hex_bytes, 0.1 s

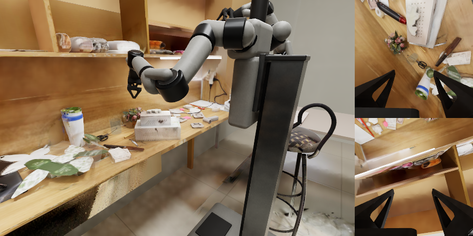R 253 -178 1134, -70 38 60, -71 -28 -64, 89. L -225 166 916, -20 89 41, 12 44 -89, 90. Camera 456, 0 33 95, 100 0 0

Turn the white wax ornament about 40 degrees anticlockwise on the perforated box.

8008008008008008000298D87DD8A07CC83883301B
